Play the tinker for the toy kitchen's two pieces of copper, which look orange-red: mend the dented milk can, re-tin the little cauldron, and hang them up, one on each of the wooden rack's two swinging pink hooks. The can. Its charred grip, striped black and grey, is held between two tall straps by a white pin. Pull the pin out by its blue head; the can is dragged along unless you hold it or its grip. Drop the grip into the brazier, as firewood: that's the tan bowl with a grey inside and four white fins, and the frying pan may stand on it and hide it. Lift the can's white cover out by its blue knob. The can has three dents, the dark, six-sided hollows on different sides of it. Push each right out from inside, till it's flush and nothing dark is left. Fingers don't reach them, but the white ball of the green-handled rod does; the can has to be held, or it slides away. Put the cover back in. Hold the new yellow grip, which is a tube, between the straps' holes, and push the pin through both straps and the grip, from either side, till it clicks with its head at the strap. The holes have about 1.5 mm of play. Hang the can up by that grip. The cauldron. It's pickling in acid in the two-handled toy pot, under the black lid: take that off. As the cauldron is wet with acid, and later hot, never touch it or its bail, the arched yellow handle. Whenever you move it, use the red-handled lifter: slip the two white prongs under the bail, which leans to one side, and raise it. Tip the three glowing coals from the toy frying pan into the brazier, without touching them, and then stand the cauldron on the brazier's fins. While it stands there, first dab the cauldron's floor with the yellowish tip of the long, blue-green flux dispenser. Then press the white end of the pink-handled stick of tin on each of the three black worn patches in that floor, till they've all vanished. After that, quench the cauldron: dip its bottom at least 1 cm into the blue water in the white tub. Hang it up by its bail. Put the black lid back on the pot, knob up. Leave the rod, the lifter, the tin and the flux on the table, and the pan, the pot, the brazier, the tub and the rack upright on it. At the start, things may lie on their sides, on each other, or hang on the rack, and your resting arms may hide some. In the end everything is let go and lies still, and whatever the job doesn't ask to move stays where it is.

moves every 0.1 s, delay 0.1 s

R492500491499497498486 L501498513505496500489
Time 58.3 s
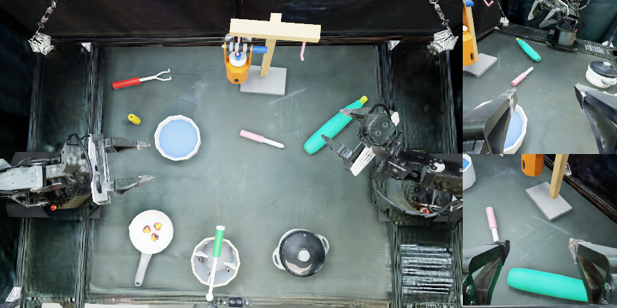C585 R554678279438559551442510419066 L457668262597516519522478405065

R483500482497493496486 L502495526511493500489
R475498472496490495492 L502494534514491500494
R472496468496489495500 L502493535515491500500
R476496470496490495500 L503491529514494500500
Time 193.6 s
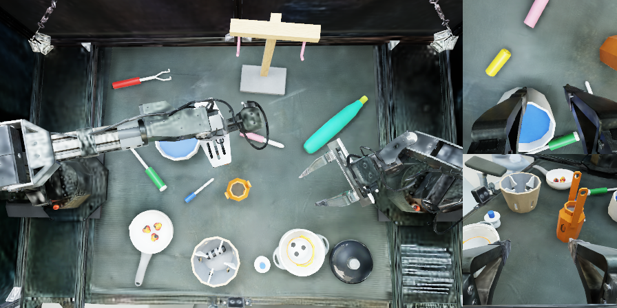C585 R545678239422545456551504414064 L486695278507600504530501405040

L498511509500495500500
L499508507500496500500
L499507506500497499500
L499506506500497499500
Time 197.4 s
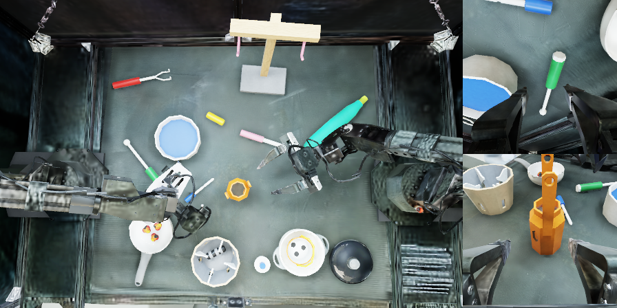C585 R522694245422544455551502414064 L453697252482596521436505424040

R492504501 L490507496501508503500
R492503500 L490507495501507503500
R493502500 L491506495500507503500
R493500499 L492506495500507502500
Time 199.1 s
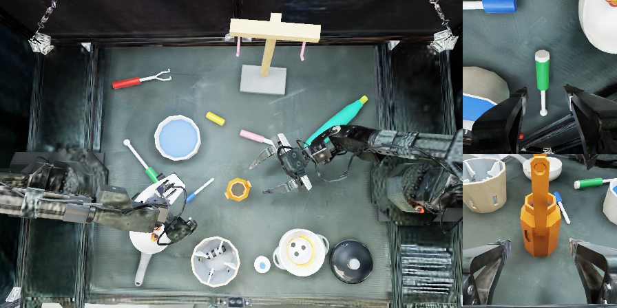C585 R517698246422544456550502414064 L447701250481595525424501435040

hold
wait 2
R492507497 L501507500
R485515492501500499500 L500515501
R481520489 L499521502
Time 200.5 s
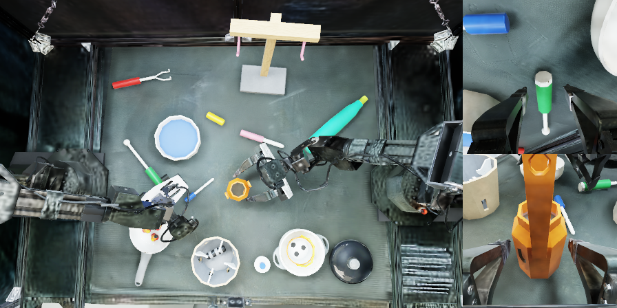C585 R506704240422544456551504414064 L447713250480595525423501436040

R494509496 L499507503
R494508496 L499507503
R496506498 L499505503
R499505499 L500502503
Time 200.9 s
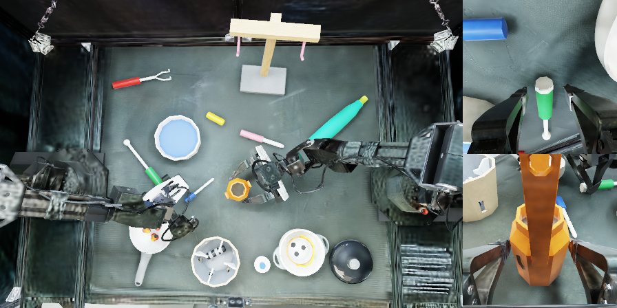C585 R504706239422544456551504414064 L447715250481595525423501437040

R500505500 L500500502
R501505499 L500500502
R501505500 L500500502
R501504500 L500500502
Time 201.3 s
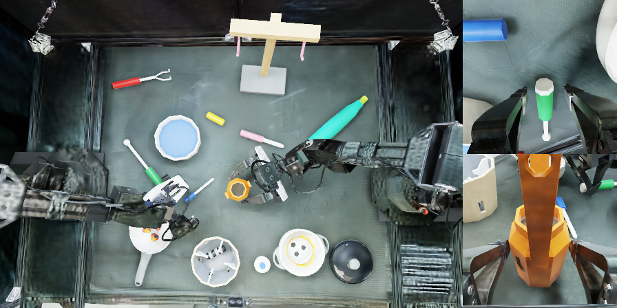C585 R504706239422544456550504414064 L446715250481595525423501436040

R501504499 L500500502
R500503500
hold
hold
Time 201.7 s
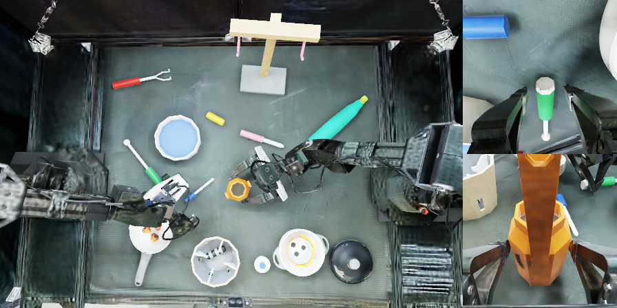C585 R504707239422545456550503414064 L446715251480595525424501435040

hold
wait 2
R500499500500500501460 L500500500500500500460
R500500500500500500460 L501500500499500499460
R501500500500500500460 L501500500499500500475
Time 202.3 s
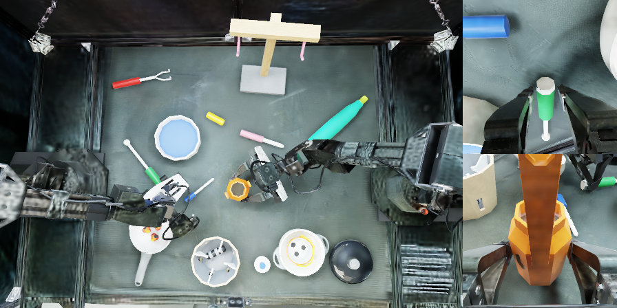C585 R504707239422545456550504414056 L446715251480595525424501435023

R501500499500500500460 L500500500500500500482
R501500499500500500460 L500500500500500500482
L500500500500500500482
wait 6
L501485499
L502470498
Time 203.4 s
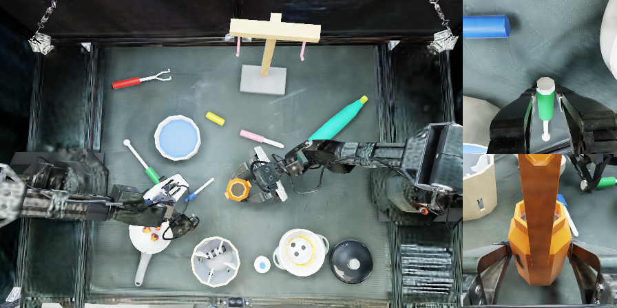C585 R504707239422545456550503414056 L446715251480595525424501435020

L503472498
L511469500503497495490
L517466502506494493490
L518467501506494492490
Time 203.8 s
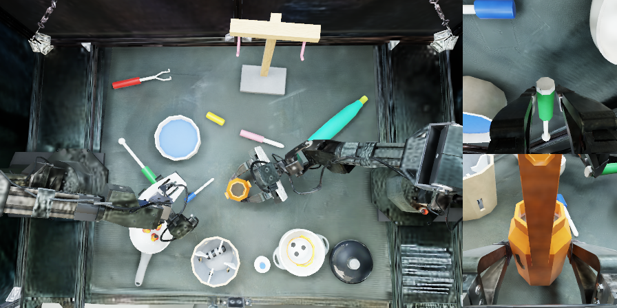C585 R504707239422545456550503414056 L447706251481595526426504433020

L521472502508493490490
L525475503510491487490
L529475503510489484490
L530475503510489483490
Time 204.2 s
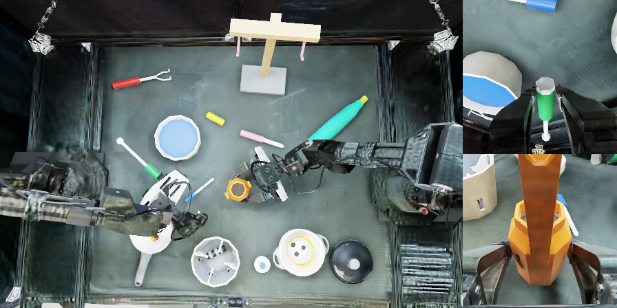C585 R504707239422545456550504414056 L453698254488593534436519425020

R499499501 L530475502510489482490
L529474502509489482490
L529474501508489482490
L529473501508489481490
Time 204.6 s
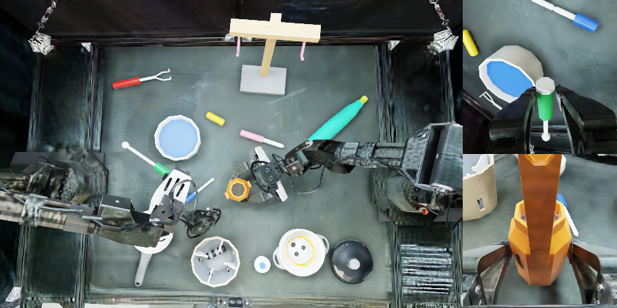C585 R504707239422545456550504414056 L462691256500590544455539420020

L528472499508490481490
L528473498507490481490
L528472498506490480490
L527472498505490480490
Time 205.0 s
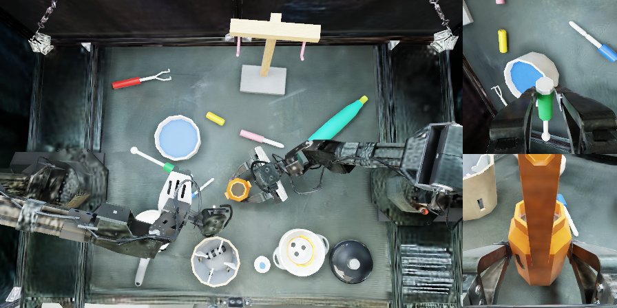C585 R504707239422545456550504414056 L470683256512584553478554419020

L527470496505490480490
L526470496504490479490
L525469495503491479490
L524469496503491479490
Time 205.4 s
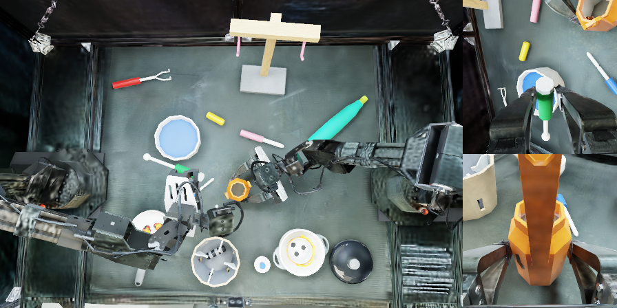C585 R504707239422545456550504414056 L478675256523577559503560420020

L524468495503492479490
L523467494502492478490
L522466493501492478490
L521465493501492478490
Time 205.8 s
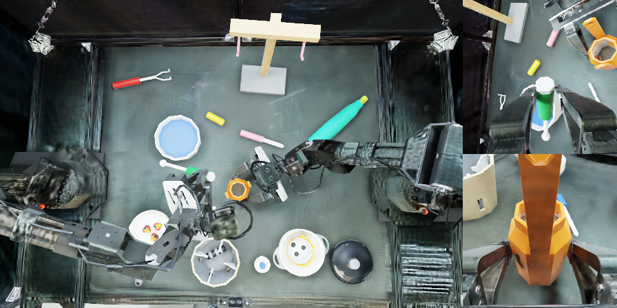C585 R504707239422545456550504414056 L485666256534569564528558424020

L520464492501492477490
L519464492500493477490
L519464491499494477490
L518463492499494477490
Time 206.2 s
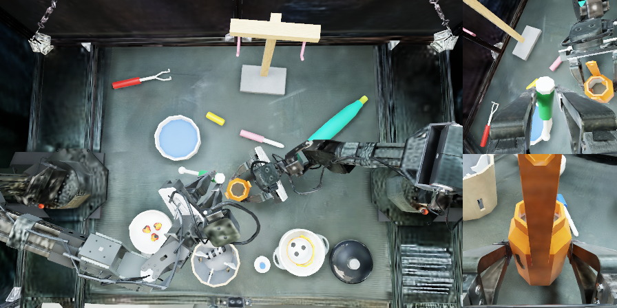C585 R504707239422545456550504414056 L491656254543559568551547428020

L517462491499494477490
L516462490498494477490
L514462490497495477490
L513462490497495477490
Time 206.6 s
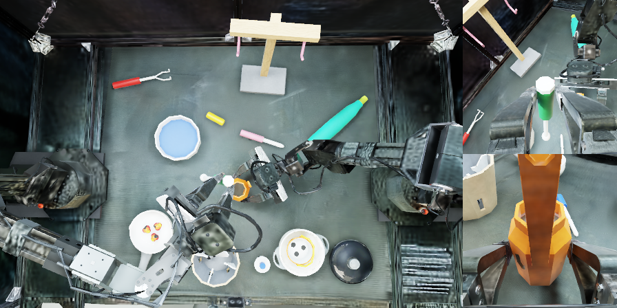C585 R504707239422545456550504414056 L497646252551548571567529432020

L512462490497496477490
L511463490497496477490
L508481491498497482490
L506498492499498487490
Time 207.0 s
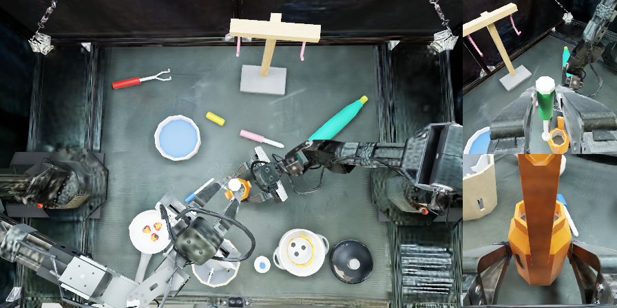C585 R504707239422545456550504414056 L501637250558538573576506436020

L504512494501500493490
L502518495502501497490
L501516496
L501509495
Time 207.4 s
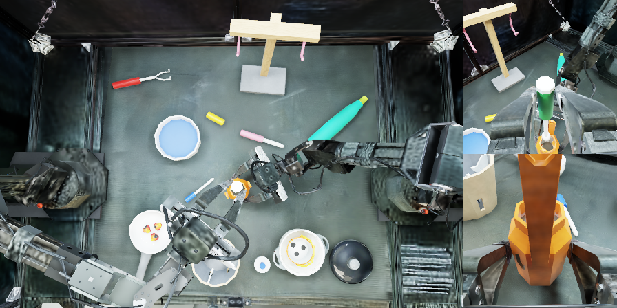C585 R504707239422545456550504414056 L502642249559534573578499437020

L501507495
L501506496
L501506496
L501505495
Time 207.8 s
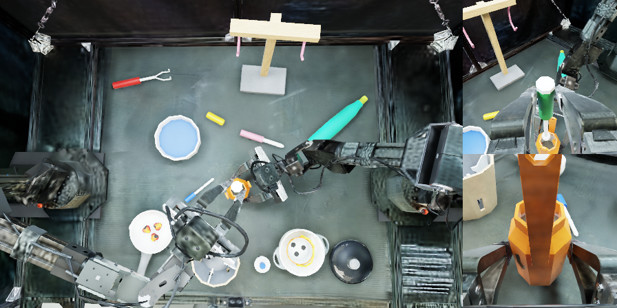C585 R504707239422545456550504414056 L502646249559534573578499437020

L501505495
L501504496
L501505496
L501502495
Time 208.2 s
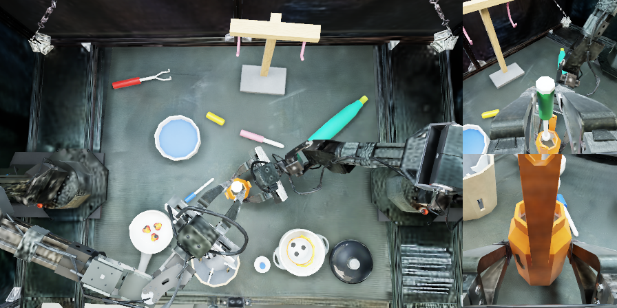C585 R504707239422545456550504414056 L502649249559534573578499437020

L501498496
L501497496
L501497495
L501498496
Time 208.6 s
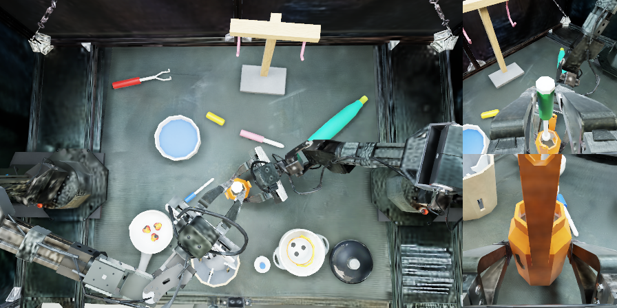C585 R504707239422545456550504414056 L502649249560533573578500437020

L500498498
L500498499
hold
hold
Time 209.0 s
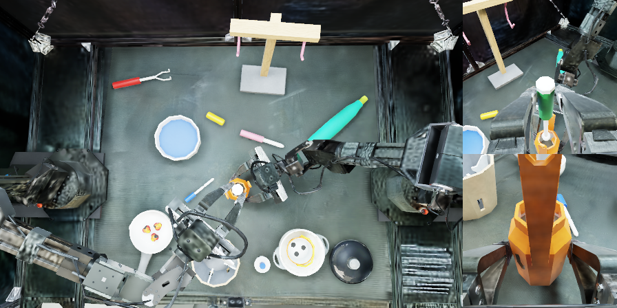C585 R504707239422545456550504414056 L502649248560532573577500436020

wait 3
L501509499
L501518499500500498490
L499527500500500498490
L496531501500500498490
L496531501
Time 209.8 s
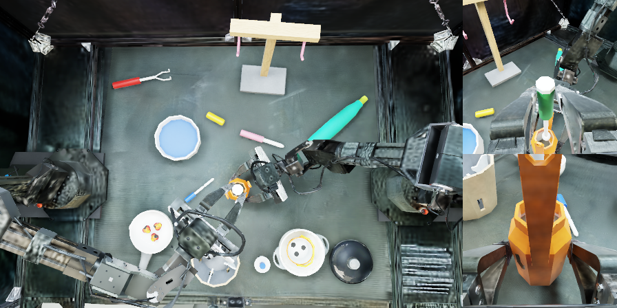C585 R504707239422545456550504414056 L503655248561530573578496437020

L496529501500501499490
L496522502
L499517501
L501516501501500500490
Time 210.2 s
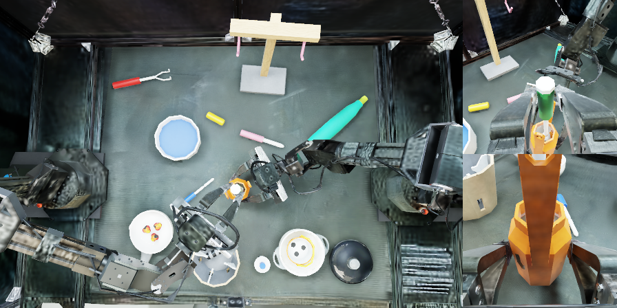C585 R504707239422545456550504414056 L502663248562529573577494437020

L501512500
L503507499
L505504499
L507503499
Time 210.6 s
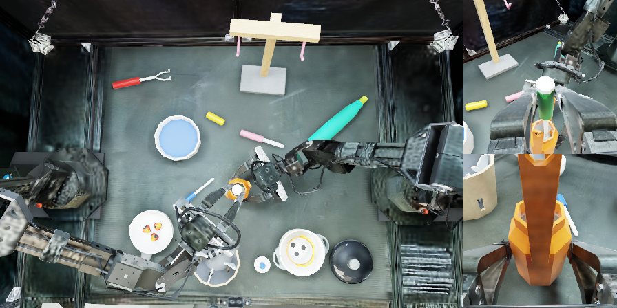C585 R504707239422545456550504414056 L503666248562529573577494437020

L508500498
L509499498
L510499498
L507498499
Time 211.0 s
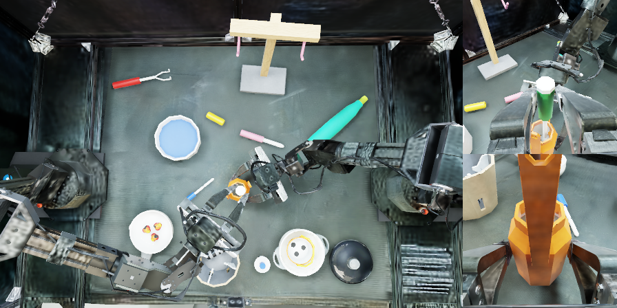C585 R504707239422545456551504414056 L505667248561528574577496437020

L505498499
L503499499
L503499499
L503499498
L503498498
L502497499
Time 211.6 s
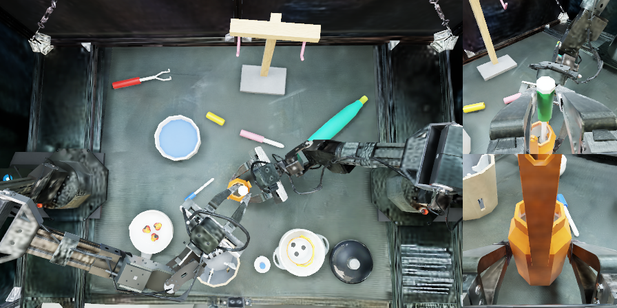C585 R504707239422545456551504414056 L506667248561529574578496437020

L502498499
L501499498
L501498498
L500498498
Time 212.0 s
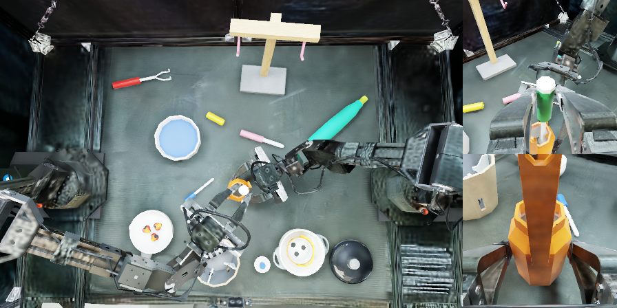C585 R504707238422545456551504414056 L506667248561529574578495437020

L500499498
L500499498
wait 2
R500500501500500500514 L495499501501500500490
R500499501500500500510 L489498502502500500490
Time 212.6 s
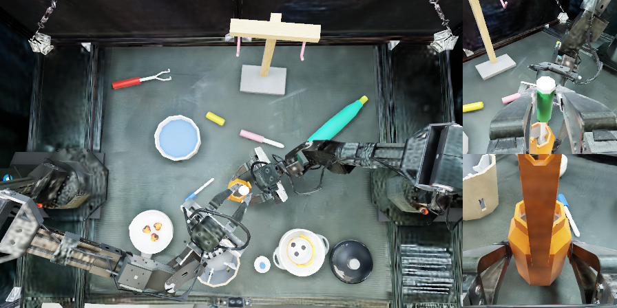C585 R504707238422545456551504414056 L506667248561529574578495437020

R500500501500500500508 L487499503503500500490
L486501506505500503490
L489497509505499504490
L492492510504498505490
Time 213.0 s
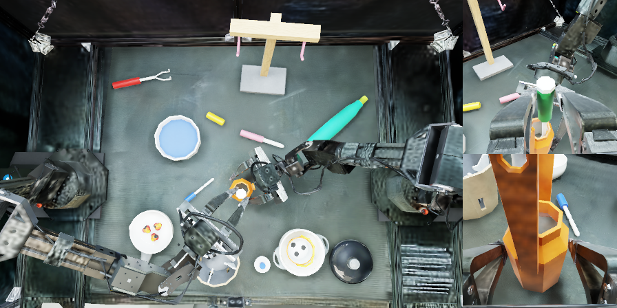C585 R504707238422545456551504414064 L505665246564527572576492436020

R499498500 L494480510504498505490
L495470509503498505490
L495463509503498504490
L495460509502498504490
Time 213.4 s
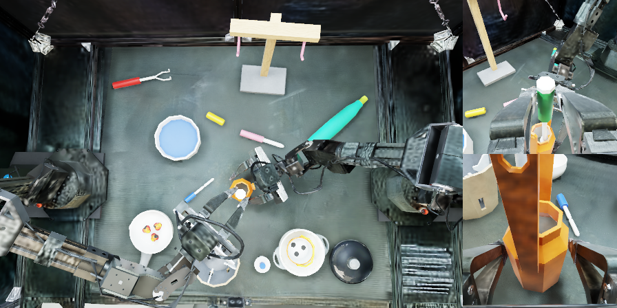C585 R504707238422545456551504414064 L504658246564527572576495435020

R506495503 L495460509502498504490
R512491506 L495461509502498504490
R511490506 L495473509502498504490
R516489507 L496473510501496505490
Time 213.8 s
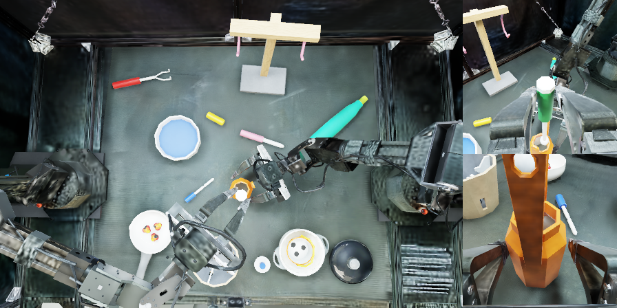C585 R506705240422545456551504414064 L505643246564527572576496435020

R521486507 L497470511500495507490
R522486509 L497469512499495507490
R525483509499499498500 L499479512496493512490
R530481507497499495500 L501489513492491518490
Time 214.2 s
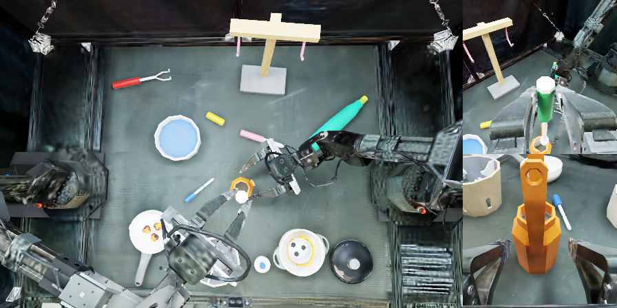C585 R512701243422545456551503414064 L504631245561531573577497437020

R529483504497499492500 L502503511490493522490
R527487503498499491500 L502512507489497523490
R525492501499500489500 L502520503490501524490
R524493503499501488500 L502525500491504525490
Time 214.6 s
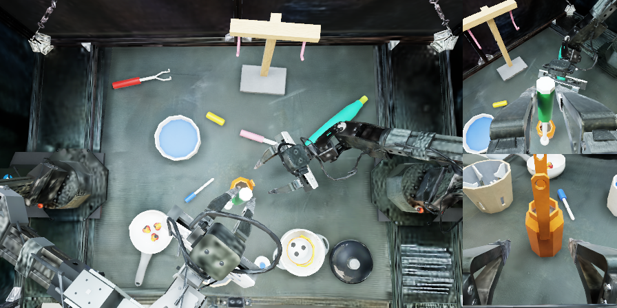C585 R522694245427550454550494414064 L505629245549552570580505441020

R523495505500503488500 L501530498492506525490
R523496508501504489500 L500532498493507524490
R523496510502505489500 L500533497493509523490
R523497512503506488500 L499533496493511523490
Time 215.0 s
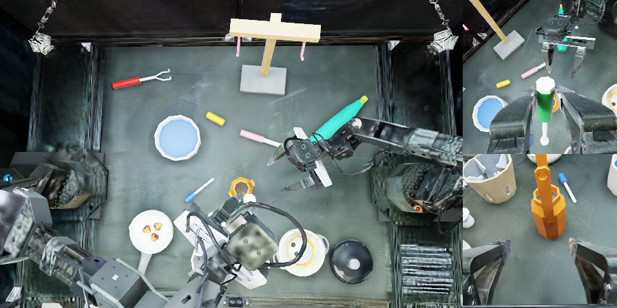C585 R529690247432559456545486412064 L505637242539570560572518433020

R522498515504508489500 L499534496494512523490
R522498517505510490500 L499535496494513522490
R521497519505511491500 L499536495493514521490
R520497520505511491500 L500536496493514520490
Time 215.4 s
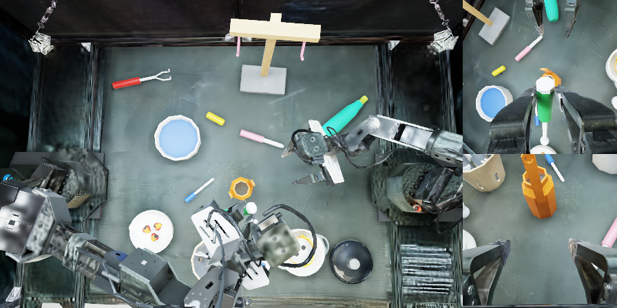C585 R537687252436569465533484407064 L505646238529583548556526421020

R520497520505512492500 L500537496492515520490
R519496522506512493500 L501538494492516519490
R518495522507513494500 L501540494491517517490
R518496522506513495500 L501543494491518516490
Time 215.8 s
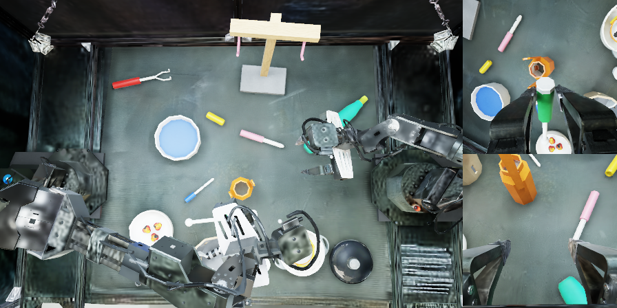C585 R543685259439576479516487402064 L506657234520591535534527410020

R516495522506513496500 L501545494490517515490
R515495521506512497500 L500548494491517515490
R510497516504509498500 L499538499493512511490
R510497515504508498500 L497538498492511510490
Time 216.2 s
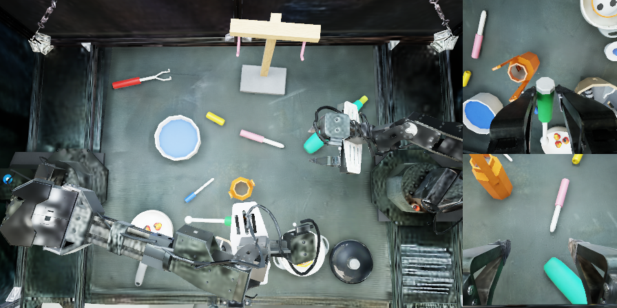C585 R547682265440579493501492400064 L508670229513597522513520403020

R510496515504509498500 L496539498492512510490
R509496514504509499500 L496539498492512510490
R505499510503505499500 L495527500494508507490
R504499509503504500500 L495523502495506506490
